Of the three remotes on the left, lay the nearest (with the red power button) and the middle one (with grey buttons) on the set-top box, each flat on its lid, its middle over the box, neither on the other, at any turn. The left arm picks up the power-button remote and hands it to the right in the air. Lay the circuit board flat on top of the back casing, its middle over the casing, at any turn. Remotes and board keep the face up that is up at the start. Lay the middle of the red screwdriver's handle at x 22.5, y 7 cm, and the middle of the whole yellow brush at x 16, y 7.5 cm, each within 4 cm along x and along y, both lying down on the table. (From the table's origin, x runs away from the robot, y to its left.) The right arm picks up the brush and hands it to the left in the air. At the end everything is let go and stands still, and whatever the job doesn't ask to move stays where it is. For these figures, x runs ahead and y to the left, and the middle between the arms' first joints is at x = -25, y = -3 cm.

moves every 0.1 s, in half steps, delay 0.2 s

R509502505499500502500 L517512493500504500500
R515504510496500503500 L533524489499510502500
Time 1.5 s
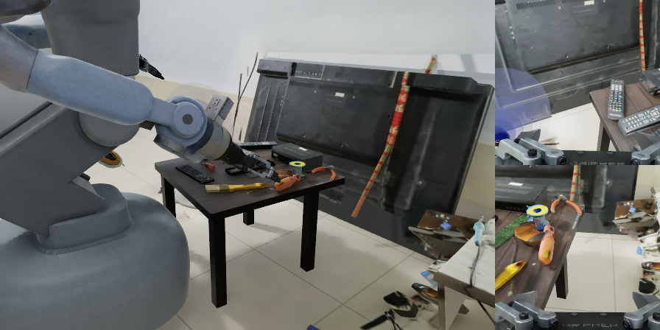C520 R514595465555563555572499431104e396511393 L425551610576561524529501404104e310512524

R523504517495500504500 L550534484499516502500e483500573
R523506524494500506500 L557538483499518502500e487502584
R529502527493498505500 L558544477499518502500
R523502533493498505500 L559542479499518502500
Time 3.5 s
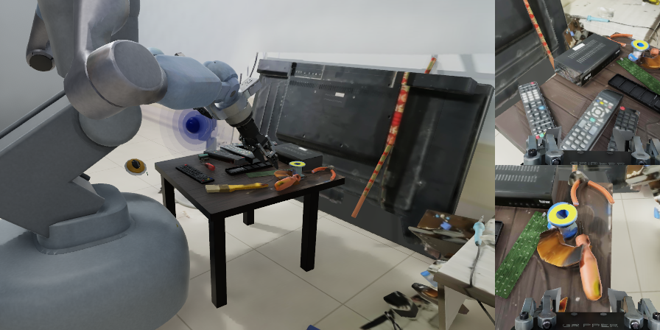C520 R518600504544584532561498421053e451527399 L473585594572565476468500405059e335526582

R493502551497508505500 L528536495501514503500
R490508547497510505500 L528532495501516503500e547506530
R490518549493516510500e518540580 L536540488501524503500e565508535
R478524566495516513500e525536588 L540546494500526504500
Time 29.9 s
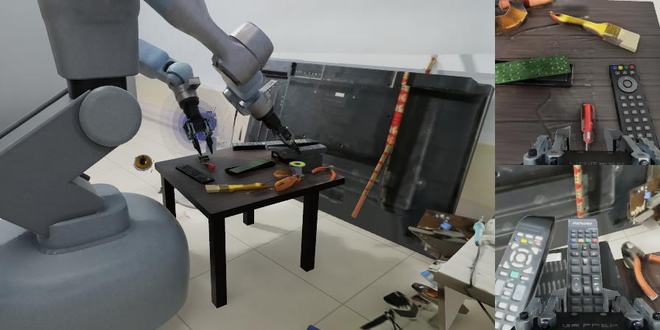C520 R543607554558578522537498407049e500519451 L468607557531580449416499446038e364510615

R480456487502488501500 L510524481
R473476479501476503500 L511522483
R470494463496468503500 L509520487
R465496463496462503500 L509518487
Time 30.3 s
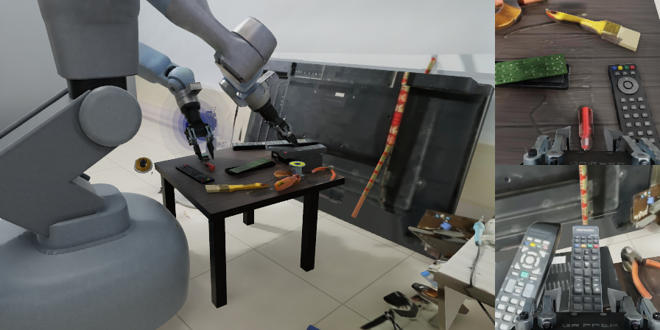C520 R539600551555579527545499410053e501516444 L469611553531580449415499447038e366513613

R465498460499460502500e502466417 L507516490
R466498461499460502500e500466420 L507512490
R463502459495462504496 L507510492
R466498461496462503500 L505508491
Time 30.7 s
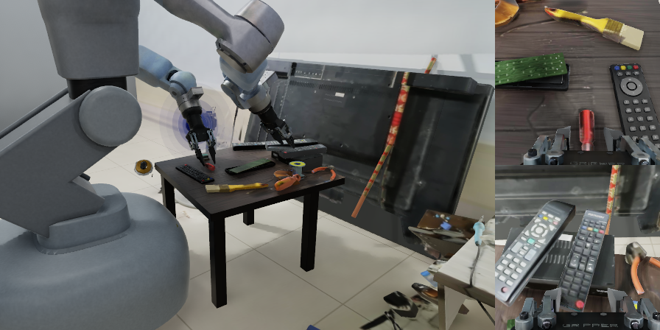C520 R534599545546580539566499425053e503510431 L470614552531580449415499447038e368515612

R472496464497460501500 L503506495
R473500462496460503500 L502504496
R473500465496462503500 L504502497500502500462
R476500464496462500500 L504500497500502500462
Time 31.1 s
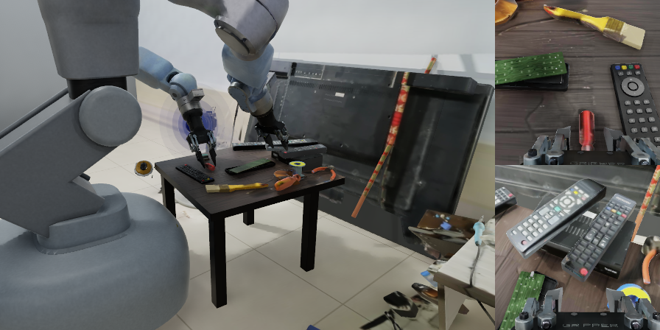C520 R527599537529582550587499451049e504500418 L471615551531580449415499447038e369516611

R476500464496462500500 L504498497501500498474
R478500465496462500500 L503500499500500500487
R482500465496464500500 L499500497500500500487
R482502465496464500500 L500500500500500500487
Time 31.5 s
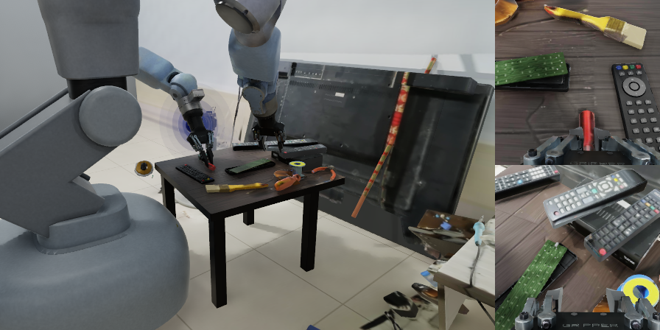C520 R522599530513583554598499478049e505491412 L471615550531580449415499447014e369516611

R486500467496462500500 L500488500
R487500470496462500500 L500476500
R491500470496464498500 L502454501
R488502471496464498500 L505440503
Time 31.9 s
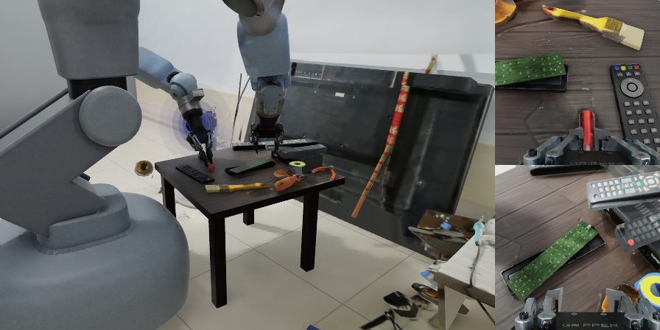C520 R518599525497585553600499508049e506486410 L471614550530580449415499447014e369515612

R488502471496464498500 L505456503
R489502474496462498500 L505476503e489500499
R487504477496462498500 L503492506e493504496
R488504480496462498500 L506496506498498499490
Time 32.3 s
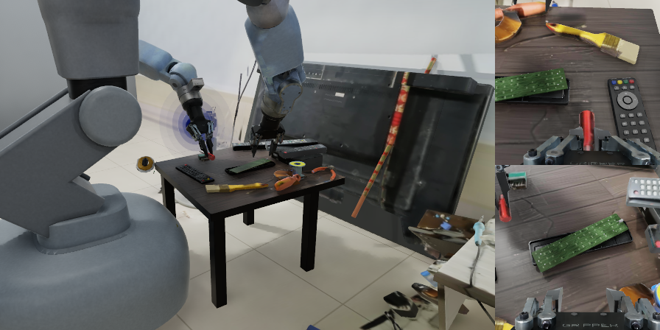C520 R514599519483586548593499536049e508482412 L471606551531580449415499447014e367513613

R488506480496462498500 L508500507
R492508482496462498500e509506521 L509500509
R492510482496462498500e508510523 L509500512500498500490
R491512484499464497500 L513498514
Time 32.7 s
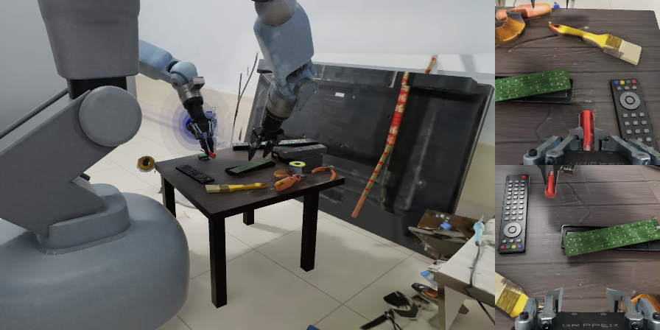C520 R512600516471587539579499562049e510481416 L472606552531580449415499447014e367513613

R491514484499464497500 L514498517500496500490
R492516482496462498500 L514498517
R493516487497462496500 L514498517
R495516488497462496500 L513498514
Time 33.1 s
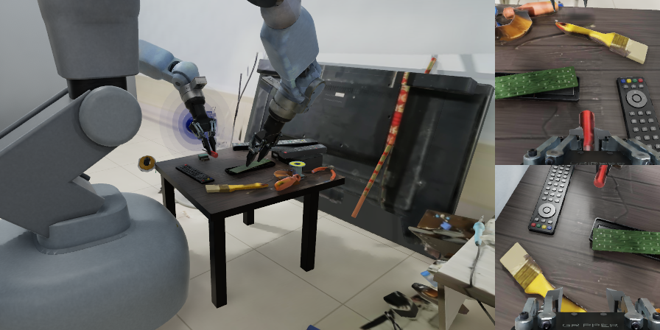C520 R509603513462588528558499581049e512483422 L474606555532580449416499445014e368513613

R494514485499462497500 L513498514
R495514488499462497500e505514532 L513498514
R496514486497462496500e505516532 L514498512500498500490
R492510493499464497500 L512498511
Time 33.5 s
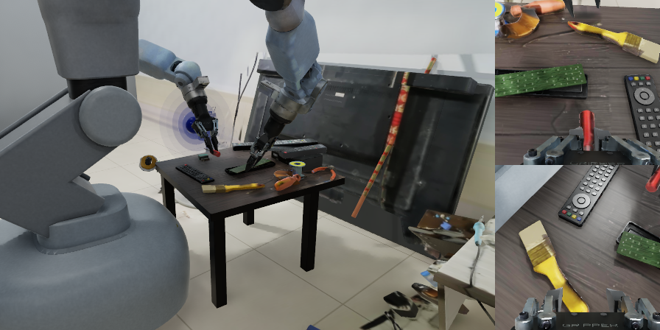C520 R508606511458590515532499595049e515484429 L476606557532580449416499445014e369513613

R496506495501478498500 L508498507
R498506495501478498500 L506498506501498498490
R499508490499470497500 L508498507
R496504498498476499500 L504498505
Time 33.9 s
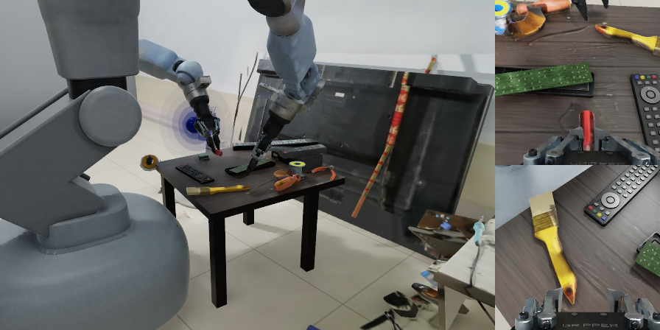C520 R507608510458590506512499599049e516486435 L477606559532580450417499444014e369513613

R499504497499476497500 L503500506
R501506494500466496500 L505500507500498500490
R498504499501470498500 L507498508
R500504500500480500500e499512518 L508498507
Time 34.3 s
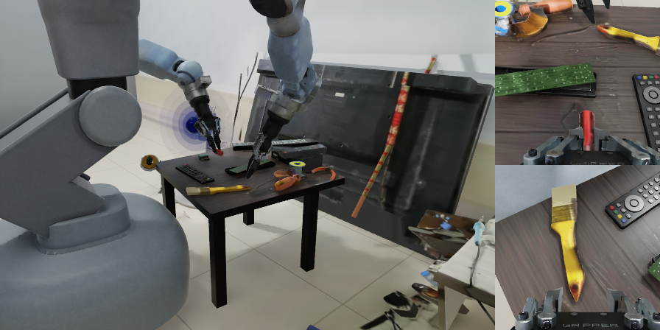C520 R506609510459591496490499599049e517487440 L477606559533580450417499444014e370513613

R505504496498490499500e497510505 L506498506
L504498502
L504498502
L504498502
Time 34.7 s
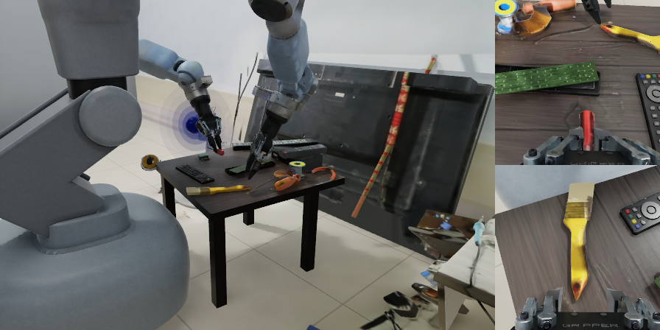C520 R506609510460591492480500598049e517488443 L478606560533580450417499444014e370513613

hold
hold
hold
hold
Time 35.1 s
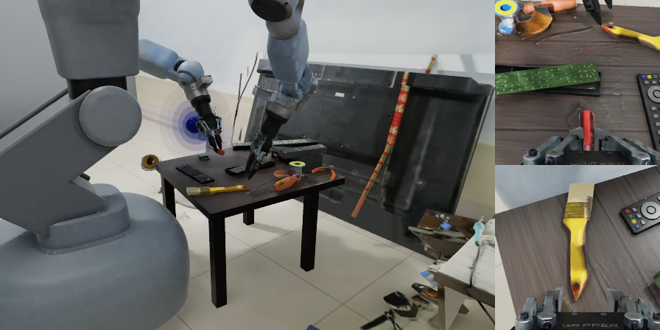C520 R506609510460591492480500598049e517488443 L478605560533580450418499443014e370513613

R492500498 L507500508
R485500494 L515500519500498500490
R470500488502498501500 L526500537
R460500485 L533500548500496500490
R452504483 L535500553
R449506484500496500500 L532502549
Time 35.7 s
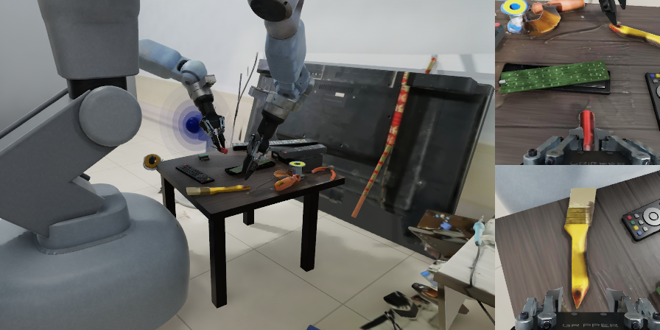C520 R501609509460591493480499598049e516488441 L483605566534580450418499442014e373513614

R456512485 L531504544500496500490
R460516490 L530504541
R473520492 L523510537
R479520493 L522516535502496501490
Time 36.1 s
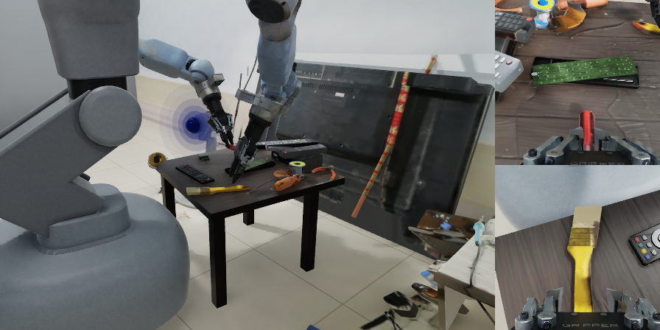C520 R493612506461592492478499598049e516489438 L489606574535580451419499441014e378514613

R484518496 L517526532e516516488
R486516497 L515530526e517520484
R488514498 L511530522500496500490
R489512499 L507528520
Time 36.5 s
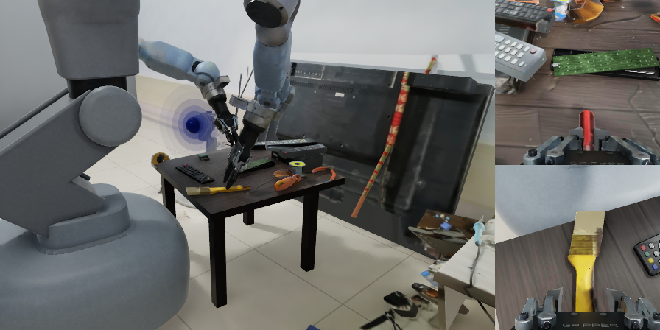C520 R490615505460591492478499598049e515491438 L493609580536580452420499440014e382515612

R489512499 L505526516
R492510498e495512497 L503522511
R494508499 L500516504
R497504501 L497512501
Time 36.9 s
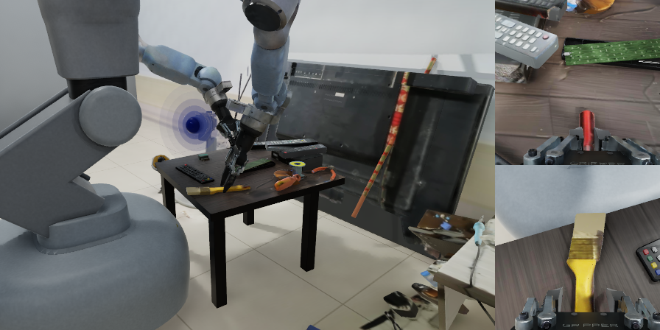C520 R488618505460591492478499597049e514493438 L495614583537580452421499439014e384517610

L497506501
L497504501
R502500501500502500465 L497504501500500500516
R500500500500500500465 L497504501500500500516
